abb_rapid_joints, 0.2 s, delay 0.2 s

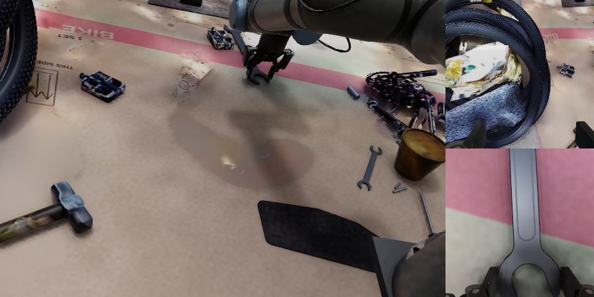R joints -75 -183 -27 -52 91 1, 901 -281 23, 15 5 -99, 24 -97 -1, 66. L joints -46 -53 -110 -86 72 41, 368 441 749, 48 -1 -88, -1 -100 0, 87. Camera -237 -61 708, 75 -11 -66, 3 -98 20
T_ROB_R: MoveAbsJ [-75.1,-183.4,-27.4,-51.6,91.1,1.0], vmax, fine, tool0;
T_ROB_R: g_MoveTo 65.9;
T_ROB_L: MoveAbsJ [-45.8,-52.8,-110.4,-86.4,71.9,41.5], vmax, fine, tool0;
T_ROB_L: g_MoveTo 87.4;

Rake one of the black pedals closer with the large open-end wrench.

T_ROB_R: MoveAbsJ [-75.2,-183.5,-27.4,-51.7,91.1,0.4], vmax, fine, tool0;
T_ROB_R: g_MoveTo 80.3;
